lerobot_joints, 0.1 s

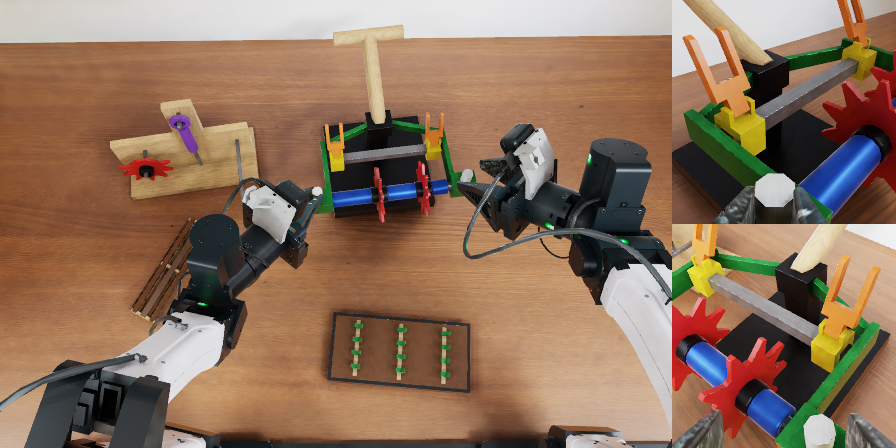R joints -2 79 47 -4 -44 -21, 368 -139 194, 60 68 -43, 72 -69 -10, 46. L joints -13 84 23 47 27 7, 356 88 156, 74 -64 -20, -65 -76 0, 13. Camera 25 41 881, 37 2 -93, 0 -100 -2
{"right_j1.pos": -2.1, "right_j2.pos": 79.2, "right_j3.pos": 46.6, "right_j4.pos": -4.1, "right_j5.pos": -44.3, "right_j6.pos": -20.7, "right_grip.pos": 49, "left_j1.pos": -12.5, "left_j2.pos": 84.3, "left_j3.pos": 23.4, "left_j4.pos": 47.4, "left_j5.pos": 26.8, "left_j6.pos": 6.6, "left_grip.pos": 14}

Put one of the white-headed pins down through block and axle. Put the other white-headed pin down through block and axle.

{"right_j1.pos": 4.4, "right_j2.pos": 78.9, "right_j3.pos": 57.0, "right_j4.pos": -15.8, "right_j5.pos": -27.2, "right_j6.pos": -12.8, "right_grip.pos": 50, "left_j1.pos": -12.5, "left_j2.pos": 84.5, "left_j3.pos": 23.4, "left_j4.pos": 47.7, "left_j5.pos": 26.8, "left_j6.pos": 6.6, "left_grip.pos": 0}
